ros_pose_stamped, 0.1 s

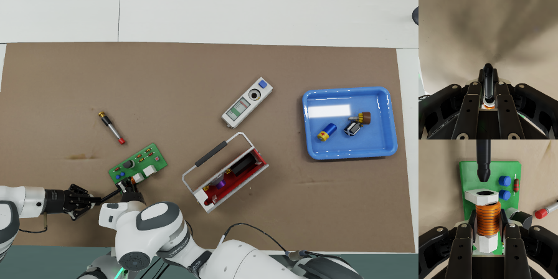R 374 277 38, 46 34 -82, 70 44 57, 28. L 308 394 44, -10 -65 -76, 74 46 -49, 13. Camera 440 -9 867, 11 1 -99, 1 -100 0
right_pose: {position: {x: 0.3737, y: 0.2774, z: 0.0379}, orientation: {x: 0.457, y: 0.838, z: 0.270, w: 0.125}}
right_gripper: {position: 0.0284}
left_pose: {position: {x: 0.3075, y: 0.3935, z: 0.0443}, orientation: {x: 0.397, y: 0.849, z: -0.335, w: 0.096}}
left_gripper: {position: 0.0132}

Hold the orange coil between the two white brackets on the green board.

right_pose: {position: {x: 0.3734, y: 0.2775, z: 0.0379}, orientation: {x: 0.457, y: 0.838, z: 0.270, w: 0.125}}
right_gripper: {position: 0.0000}
left_pose: {position: {x: 0.3126, y: 0.3858, z: 0.0442}, orientation: {x: 0.394, y: 0.850, z: -0.335, w: 0.097}}
left_gripper: {position: 0.0000}
